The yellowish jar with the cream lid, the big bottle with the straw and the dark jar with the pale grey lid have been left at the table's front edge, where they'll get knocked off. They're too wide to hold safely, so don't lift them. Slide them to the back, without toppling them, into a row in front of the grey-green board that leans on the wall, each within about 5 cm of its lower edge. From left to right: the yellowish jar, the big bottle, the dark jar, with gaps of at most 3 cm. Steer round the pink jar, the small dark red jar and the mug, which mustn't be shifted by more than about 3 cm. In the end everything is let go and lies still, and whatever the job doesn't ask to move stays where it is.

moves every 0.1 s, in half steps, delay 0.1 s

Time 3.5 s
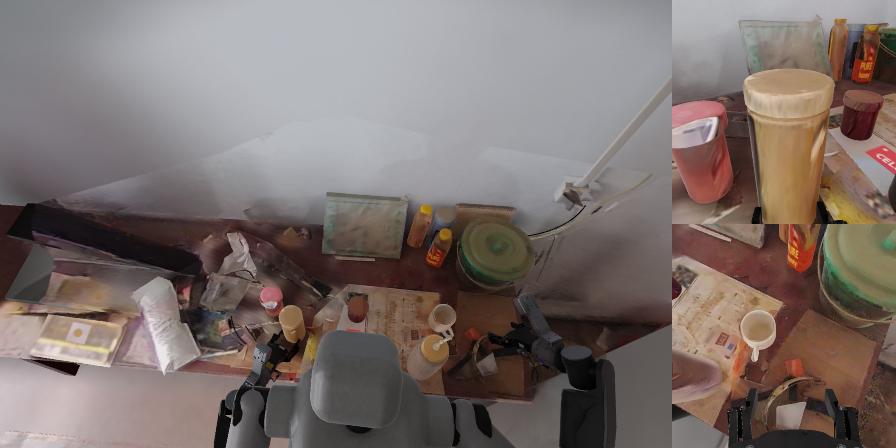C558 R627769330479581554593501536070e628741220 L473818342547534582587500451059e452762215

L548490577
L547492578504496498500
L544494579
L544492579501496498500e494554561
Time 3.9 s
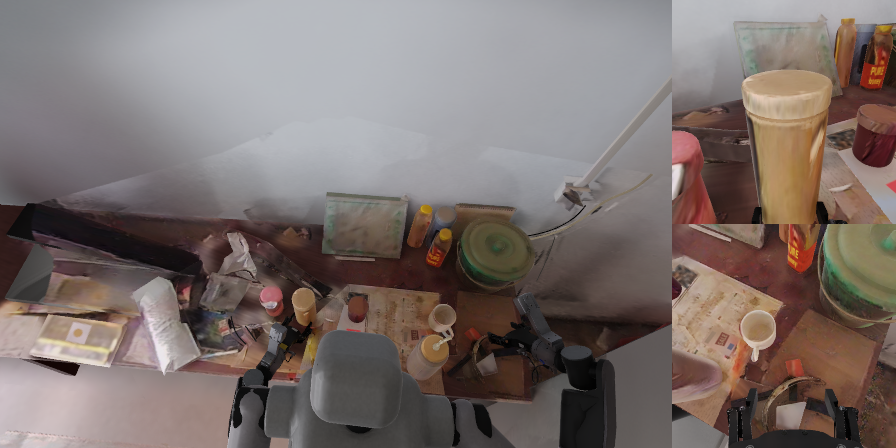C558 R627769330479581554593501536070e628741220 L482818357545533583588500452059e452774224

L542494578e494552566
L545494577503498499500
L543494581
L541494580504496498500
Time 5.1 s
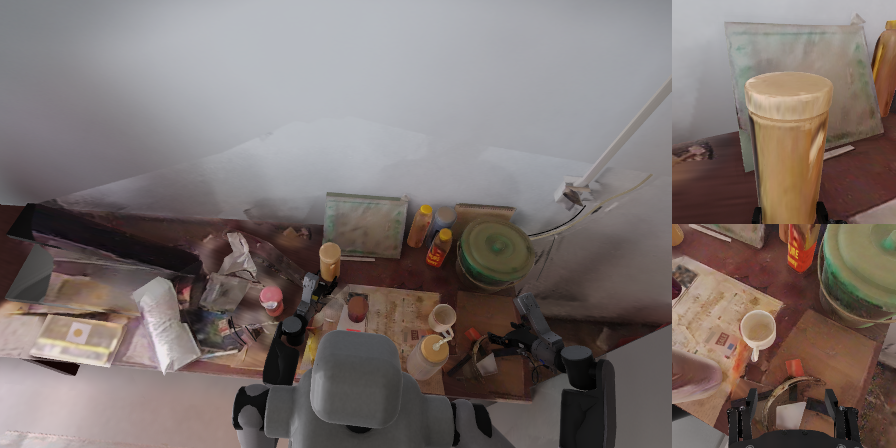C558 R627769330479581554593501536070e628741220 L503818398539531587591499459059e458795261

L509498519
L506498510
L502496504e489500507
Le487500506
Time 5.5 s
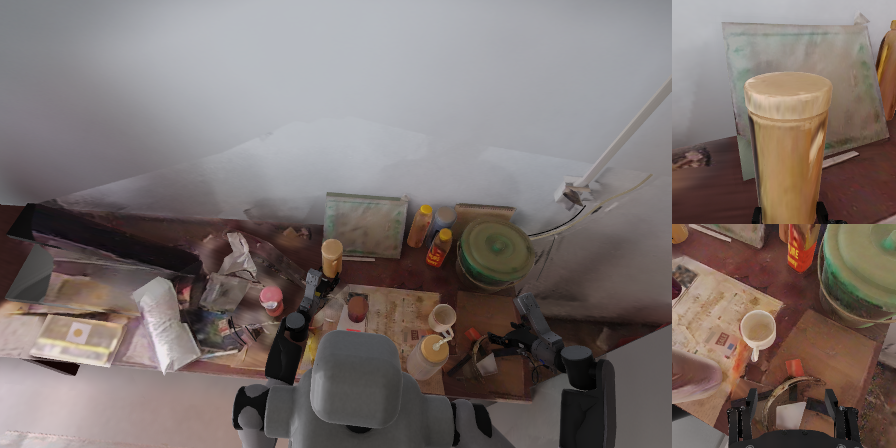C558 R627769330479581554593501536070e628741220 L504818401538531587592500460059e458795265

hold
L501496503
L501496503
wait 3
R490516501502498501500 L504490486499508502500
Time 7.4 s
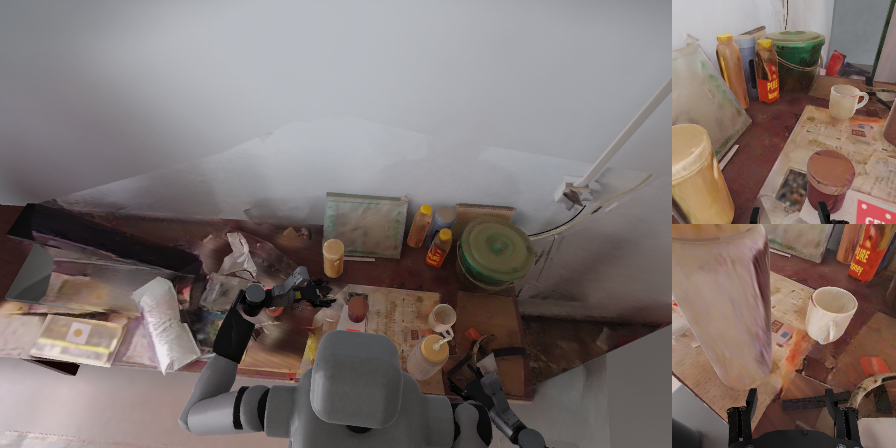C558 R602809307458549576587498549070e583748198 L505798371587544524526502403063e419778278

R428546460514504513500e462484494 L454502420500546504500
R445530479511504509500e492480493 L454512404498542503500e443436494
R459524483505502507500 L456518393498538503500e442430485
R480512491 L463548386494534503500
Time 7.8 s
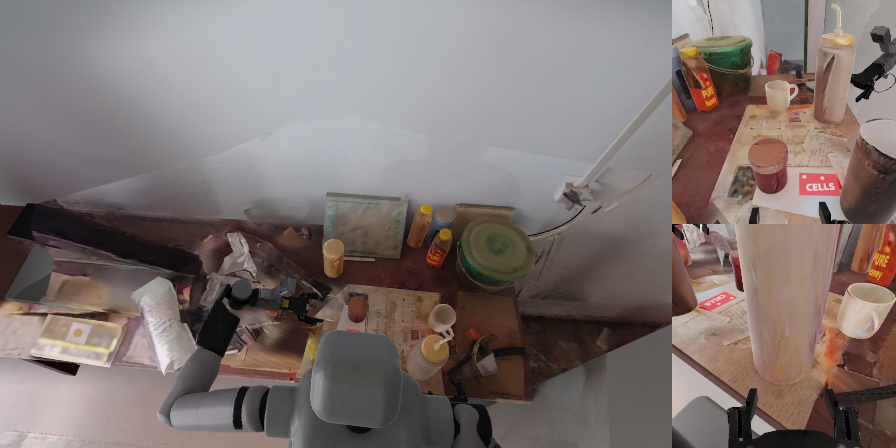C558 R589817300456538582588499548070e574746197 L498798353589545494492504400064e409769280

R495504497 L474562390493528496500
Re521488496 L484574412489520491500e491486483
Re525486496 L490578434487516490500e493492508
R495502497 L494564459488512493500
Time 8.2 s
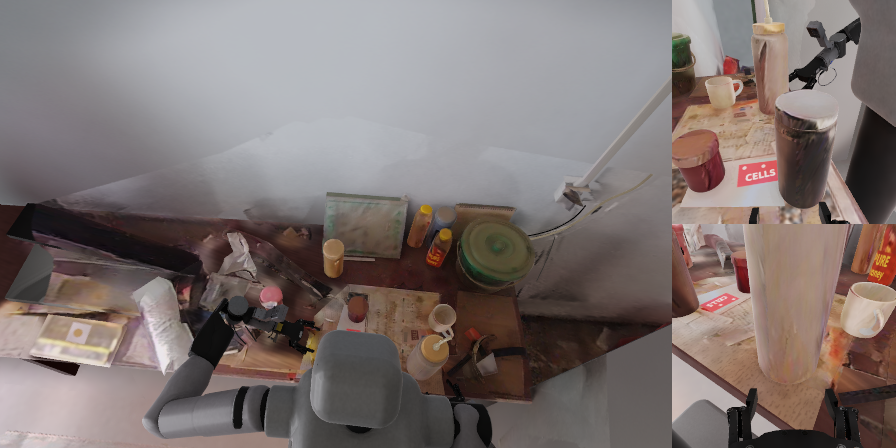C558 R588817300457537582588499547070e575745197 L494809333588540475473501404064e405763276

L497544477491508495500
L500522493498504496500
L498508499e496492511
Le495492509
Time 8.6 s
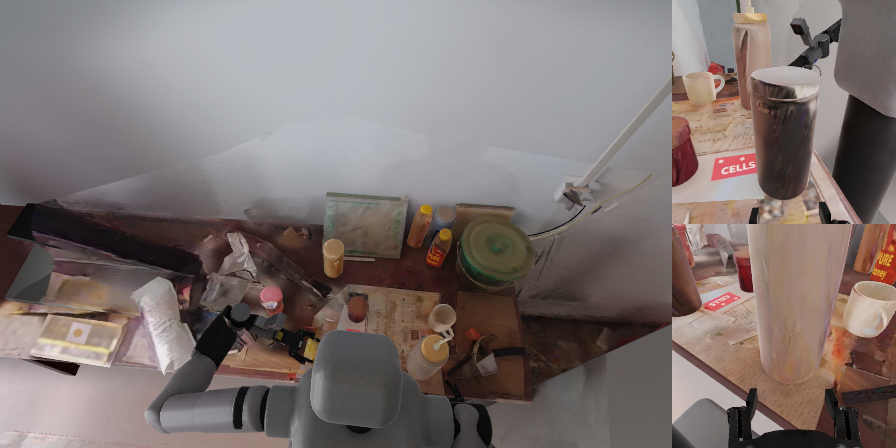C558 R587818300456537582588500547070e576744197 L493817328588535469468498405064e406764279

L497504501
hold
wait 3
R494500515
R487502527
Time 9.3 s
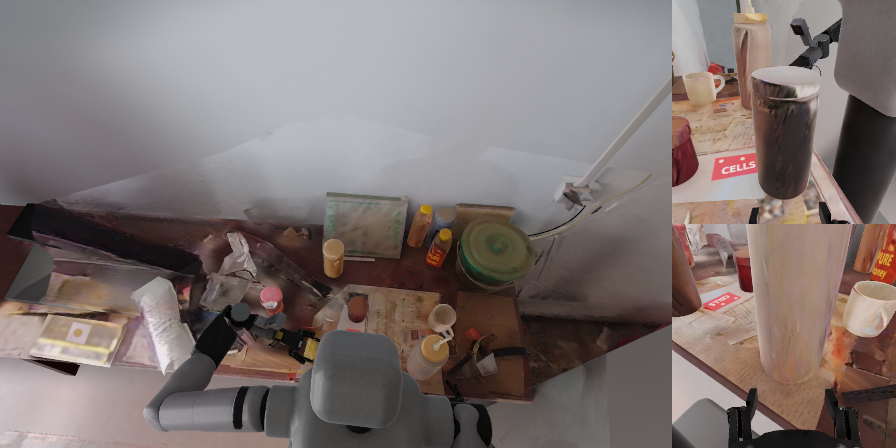C558 R587818300456537582588500547070e576744197 L493817328588535469468498405064e405763279

R480500539
R478498545e518516506
R477496547e522514506
R474498540
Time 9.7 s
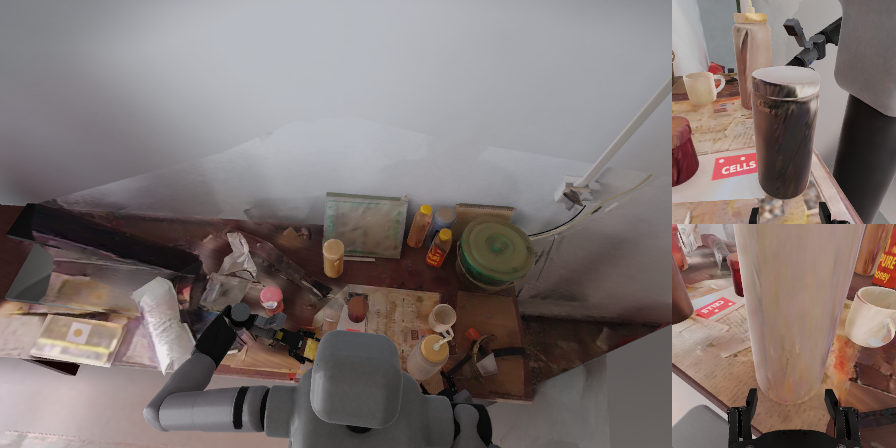C558 R584818307457537582589500547070e577747198 L493817329588535469468498405064e405763279

R476498541
R478498545
R472496556e527530513
R467494564e534534517
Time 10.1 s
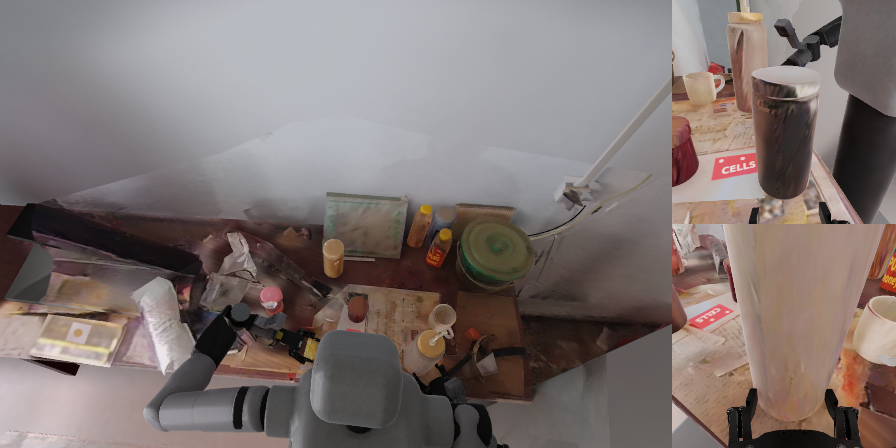C558 R579818316457538582589500546070e579752199 L493817328588535469468498405064e405763279

R459494571
R459494578
R460494581503498502500
R460494581
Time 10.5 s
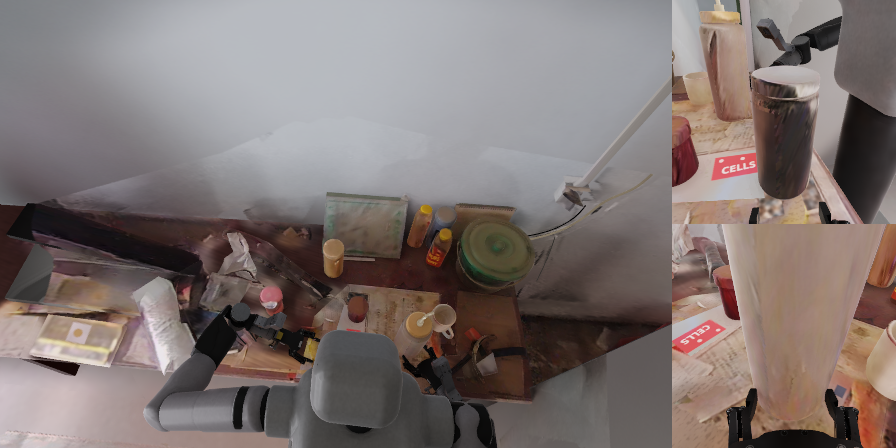C558 R572819330457538582588500547071e584760204 L493817328588535469468498405064e405763279

R461492582e523562548
R461492582502496501500e523562555
R462494580501494498500
R465494584
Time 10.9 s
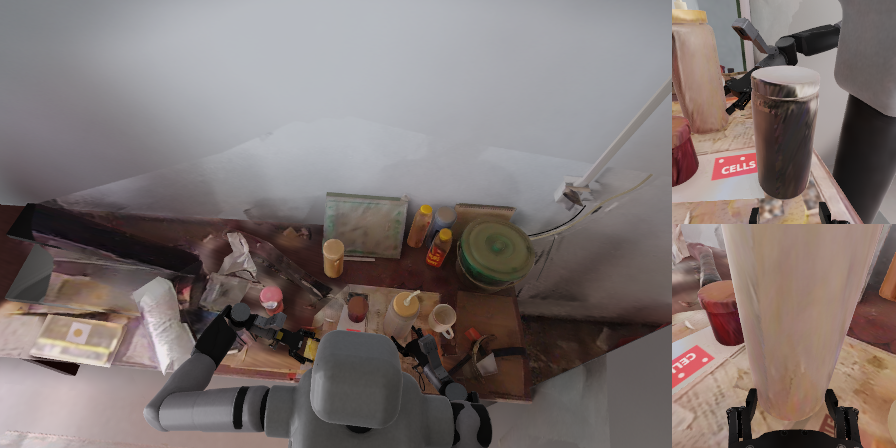C558 R564819346455538581588501548071e587773214 L493817328588535469468498405064e405763279

R467492585502496501500
R467492585500494500500
R469492584501492498500
R468492586501492498500
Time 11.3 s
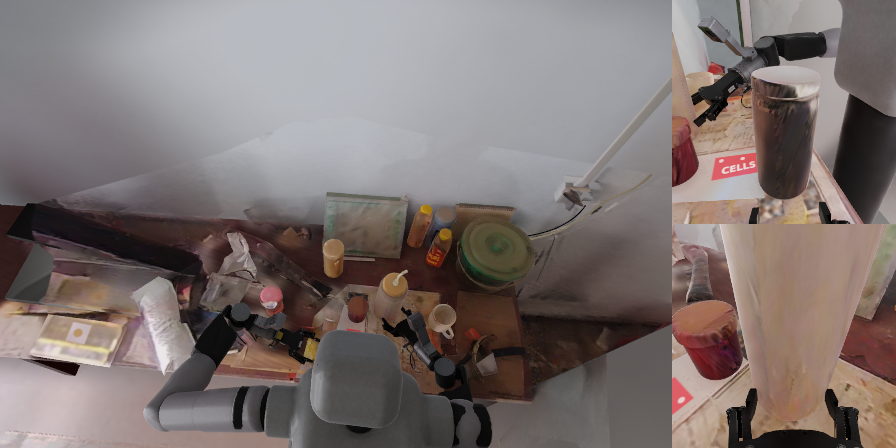C558 R558819362453539579586501551071e589784229 L493817328588535469468498405064e405763279

R467494585501492498500
R463492583501492498500
R460492581499492497500
R456492579499494497500
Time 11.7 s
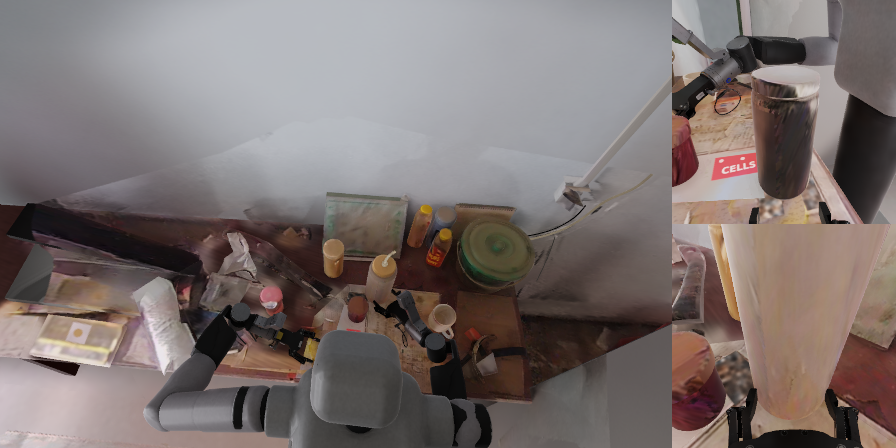C558 R551819377449541576583500556071e589792246 L493817328588535469468498405064e405763279

R451492571500494500500
R451492564
R456494555500498500500
R458494547500498500500
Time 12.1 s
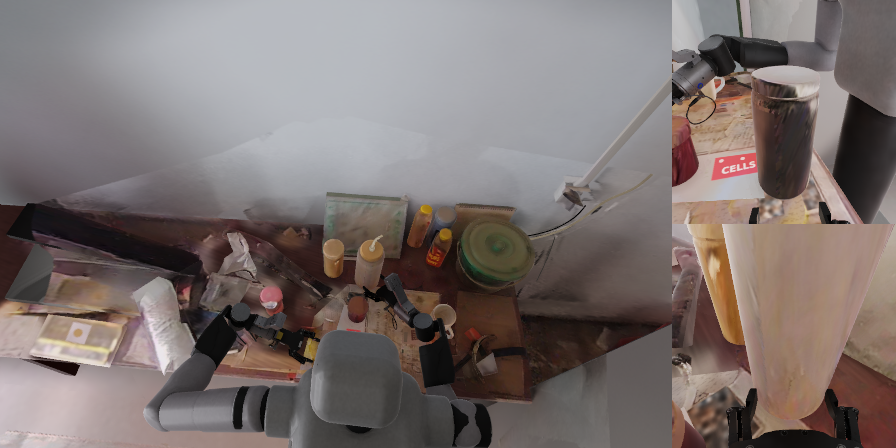C558 R542819391447542574581500558071e587795261 L493817328588535469468498405064e405763279

R464494537
R471496529500498500500
R479496520e504498528
R484496516e510498522
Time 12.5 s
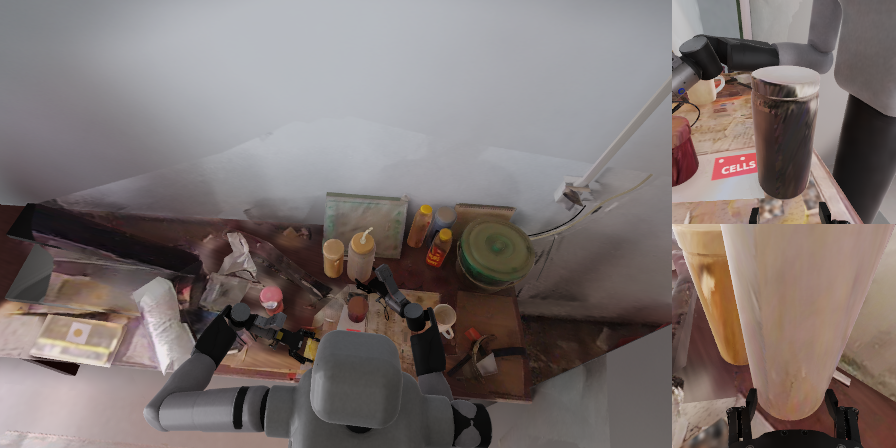C558 R535818397446542573581500559071e584796269 L493817328588535469468498405064e405763279

R493498508
hold
hold
hold
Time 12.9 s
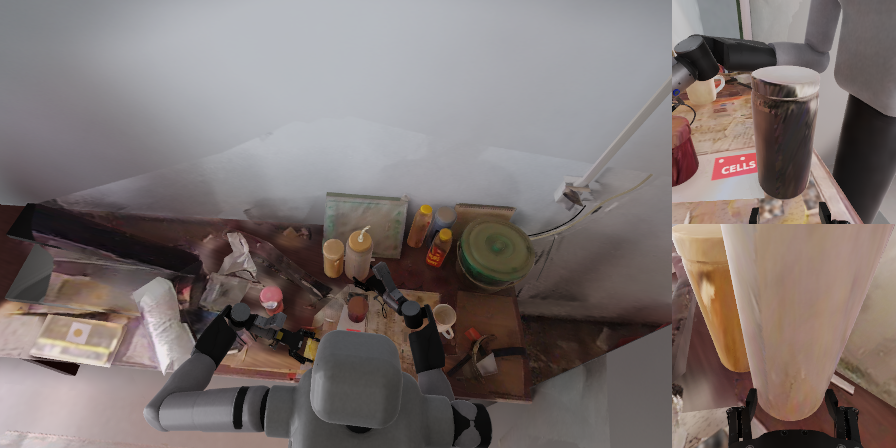C558 R534818399446542573580500559071e586796270 L493817328588535469468498405064e405763280

R513494489
R529486475498502499500
R557482454498506499500 L515500495e492484514
R573478438500506500500 L528500491e492482518
R575488416500506500500 L539498485
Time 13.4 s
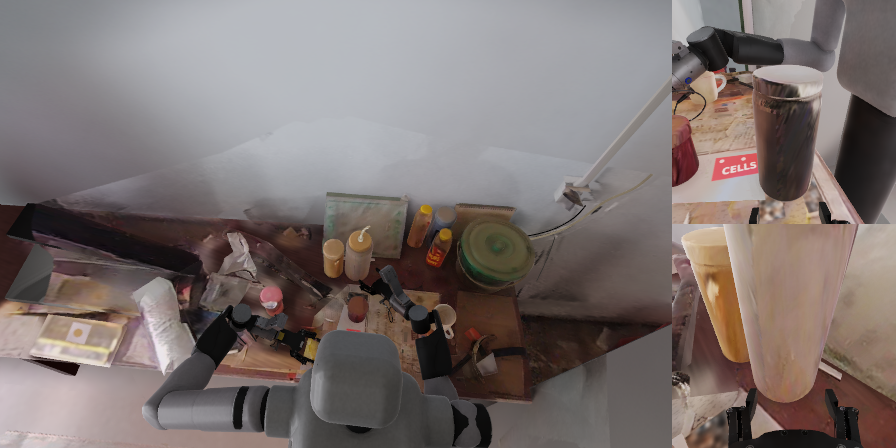C558 R541814392447542574581500558071e589795263 L495818328588535470468497405064e405762280

R568492399500506500500 L546498485
R550502383501504503500 L548496486500498500500
R537508378502504501500 L547494488498496499500e498494508
R531516372501504503500 L548496493496484502500e491486499
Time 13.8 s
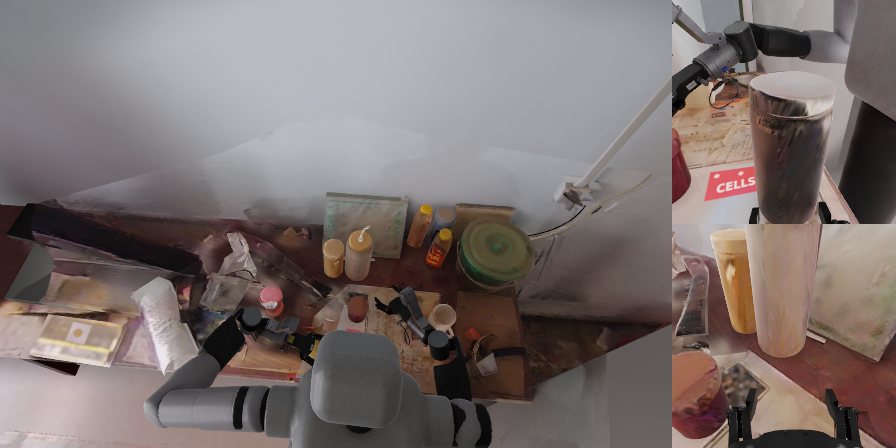C558 R553811373449539577583499555071e594789241 L504818326589536471470497405064e405762281

R531516372 L547498502496474507500
R540518375499504502500 L553496501493468508500
R547514379 L558496504493462508500
R566514388497504501500 L561494503493460508500
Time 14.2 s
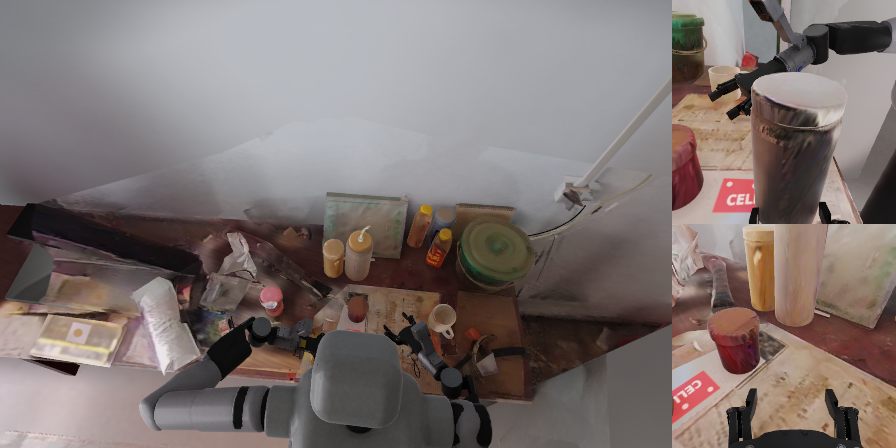C558 R559812348450535579584500554071e593774217 L514818328591540490492493401064e403760279

R580510399 L564494501491462507500
R586510420498504499500 L571494505493462505500
R587510438 L577494508494460506500
R567508460 L581492512493462508500
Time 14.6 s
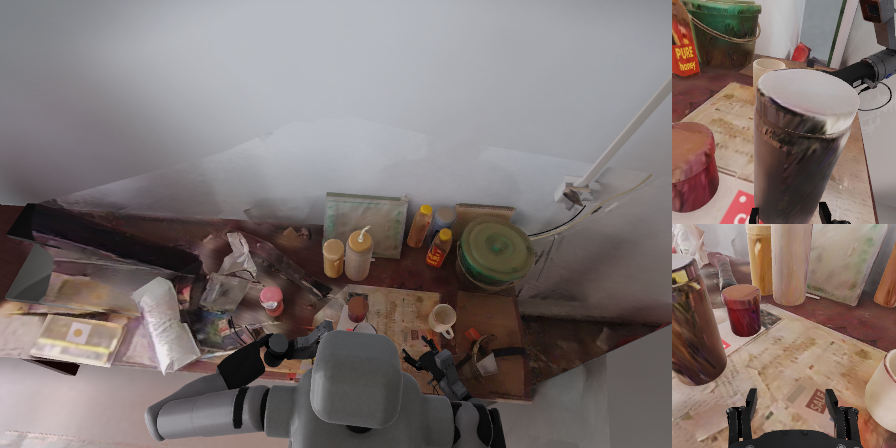C558 R574812331450534580585501553071e592759205 L526819331587547516524489404065e407765273

R548506477498504496500 L585488517491464507500e586592464
R522502490 L585486529494466506500e606596469
R509502496 L584486535494466506500
L577488543494470506500
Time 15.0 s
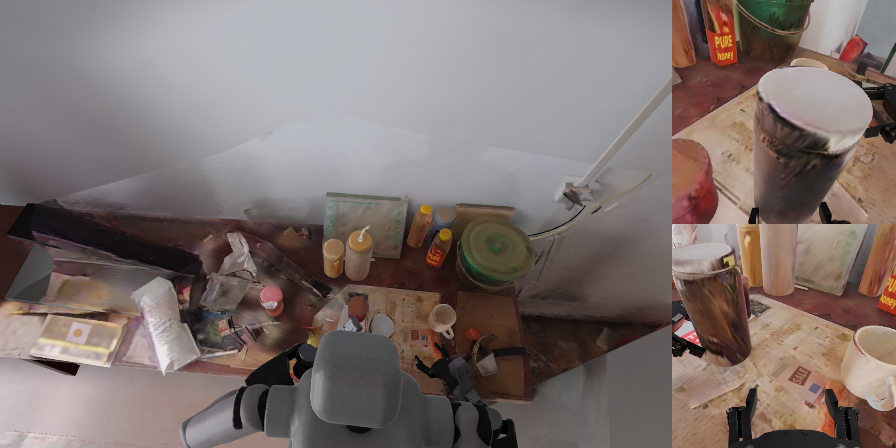C558 R582813327452535580586500551071e593755203 L541819337575556537551488414065e425782268

L575488551494472506500
L563490562496472507500
L557490568496474507500
Re504496500 L533492543498484503500e571516518
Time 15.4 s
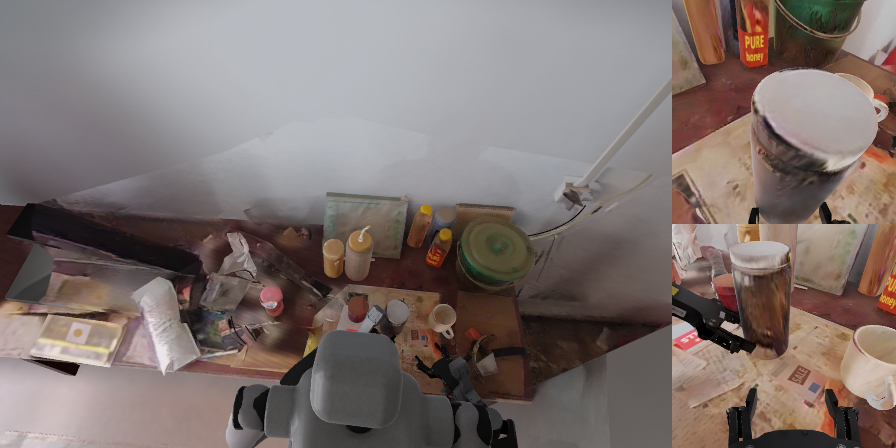C558 R582813327452536580586500551071e593755203 L553819348561562549568490428065e449794268

Re504496500 L514490515e515504518
L511498537499486502500
Re502500501 L509498536501488503500e533504519
Re502500501 L508494514e506502522
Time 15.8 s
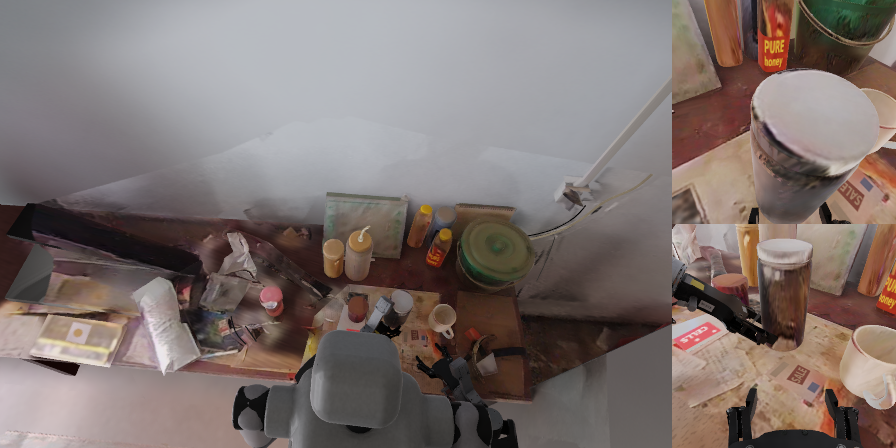C558 R582813327452536580586500551071e593755203 L557819355555564554575490435065e459796271

L510498538501486503500
Re502500501 L508498537501486503500e534502522
L510494550500482500500
Re502500501 L503496539502486501500e524500523
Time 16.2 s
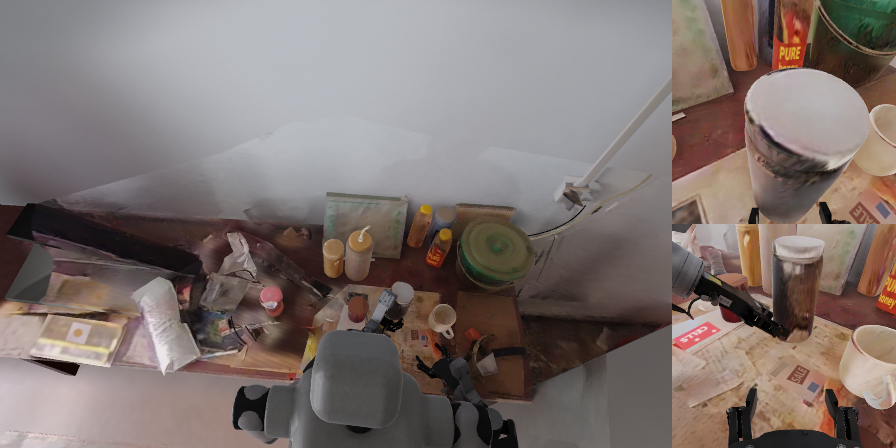C558 R582813327452536580586500551071e593755203 L558819361549564559581491442065e464796275

Re502500501 L504494516e502500524
Re500500500 L501498503e487498522
L501498538502486501500
L499496573502472501500
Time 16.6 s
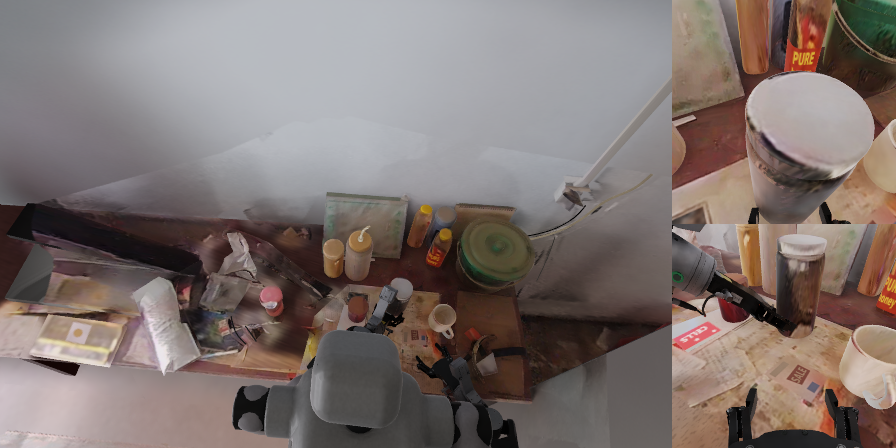C558 R582813327452536580586500551071e593755203 L558819365545564562584492447065e467796279

L498494587503468499500
L491496583503472499500e534490552
L488496576503476499500e519488562
L486492571505482503500
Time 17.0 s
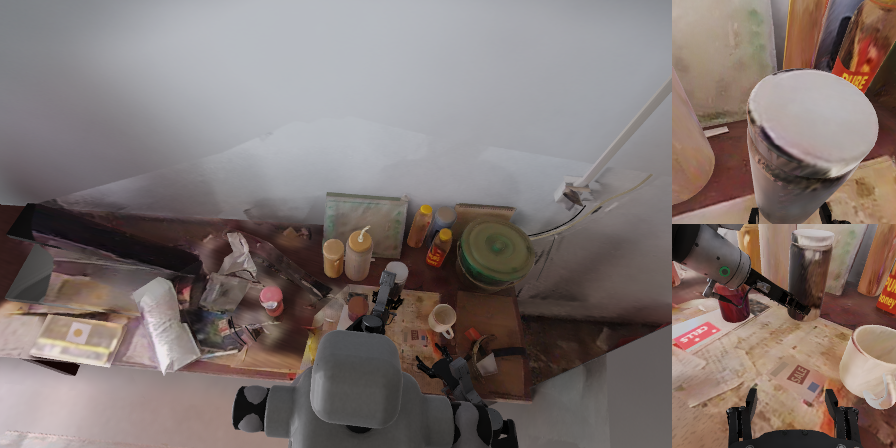C558 R582813327452536580586500551071e593755203 L557819381531564571594492466065e476794285

L489494558504486500500
L489494547503490499500e497488545
L487496541502492501500e488488549
L490494533503496502500
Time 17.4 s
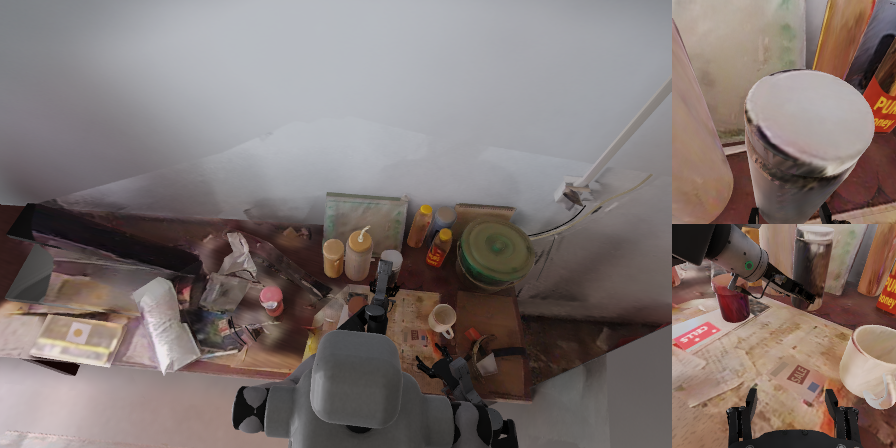C558 R582813327452536580586500551071e593755203 L554819391524563574597493475065e478792293

L494494522502496501500
L497496510
L499496506e490496517
L500496504e488496516
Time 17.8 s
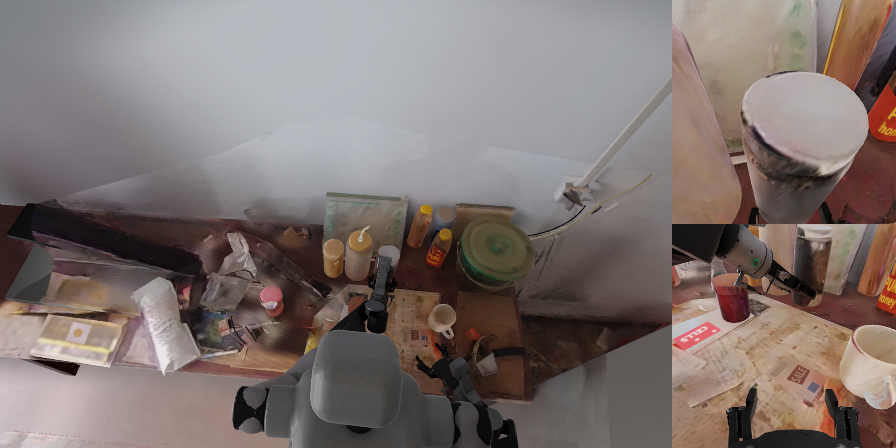C558 R582813327452536580586500551071e593755203 L553819394522562575597494477065e478791297

L500494504
L501496503
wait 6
L507490483501508503500
L513480466502516504500
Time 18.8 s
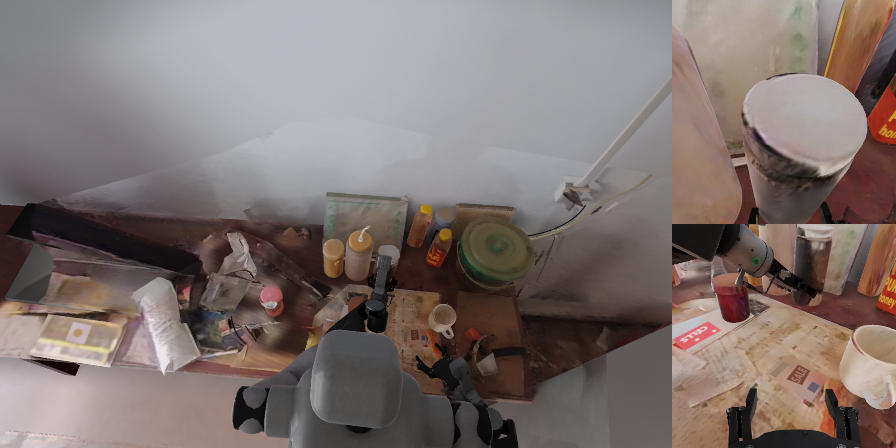C558 R582813327452536580586500551071e593755203 L553818395522562575597494476065e476791299

L522476434502524504500
L527480409504528505500e452508491
L527486402502524504500e460508486
L521490408501518503500
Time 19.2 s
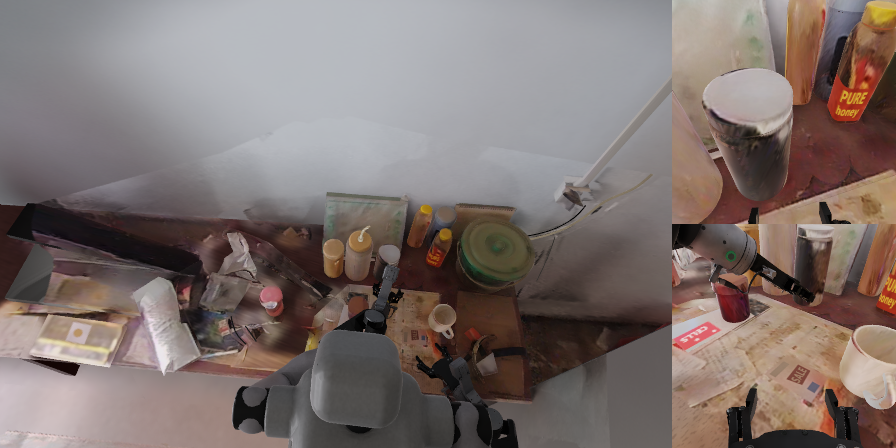C558 R582813327452536580586500551071e593755203 L558813381532561572592498461065e470792297

L514494429497510501506
L504500449497506501506
L499502474
L499504490
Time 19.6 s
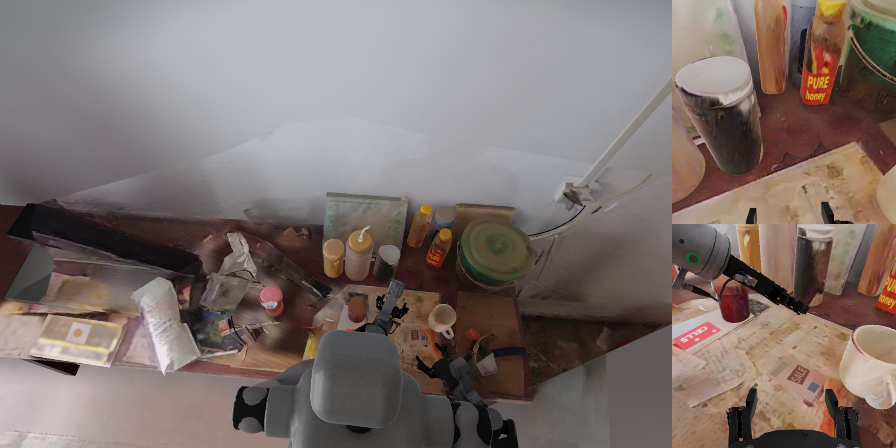C558 R582813327452536580586500551071e593755203 L560811369537562570589498454070e467794293

hold
hold
hold
hold
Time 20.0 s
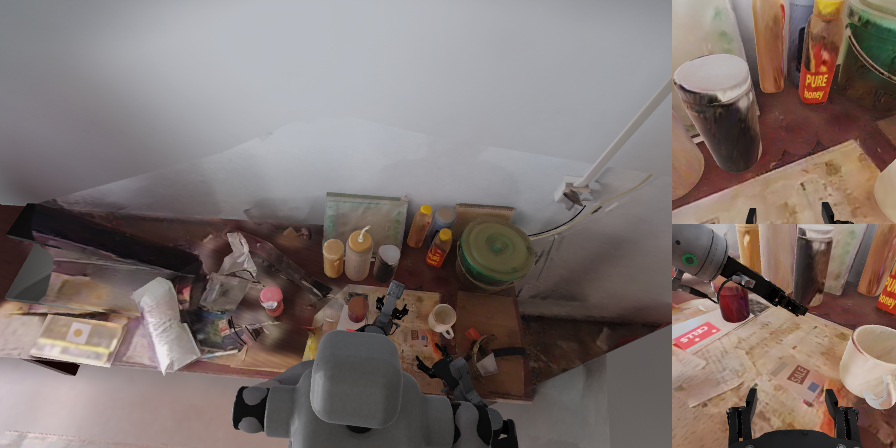C558 R582813327452536580586500551071e593755203 L560811369537562569589498454070e467794292

hold
hold
hold
hold
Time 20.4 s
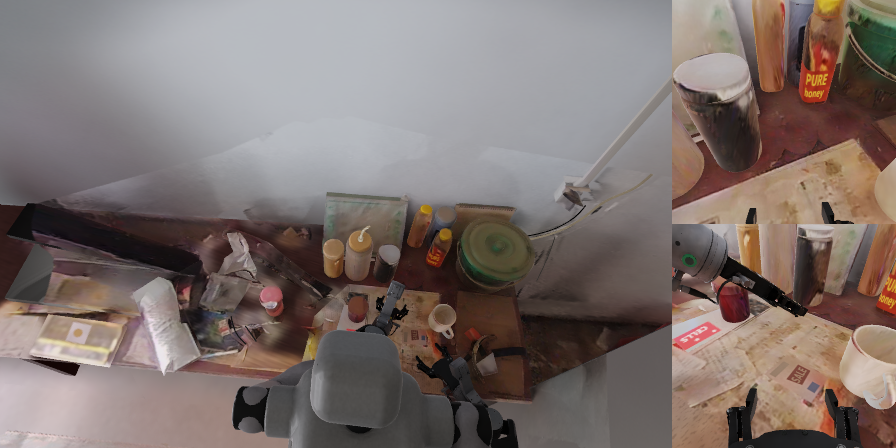C558 R582813327452536580586500551071e593755203 L560812368537562569589498454070e467794292

hold
hold
hold
hold
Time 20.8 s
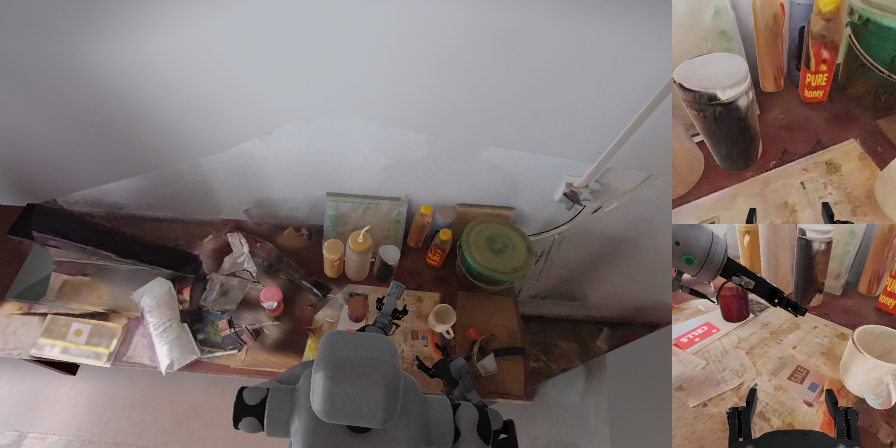C558 R582813327452536580586500551071e593755203 L560812368537562569589498454070e467794292

done
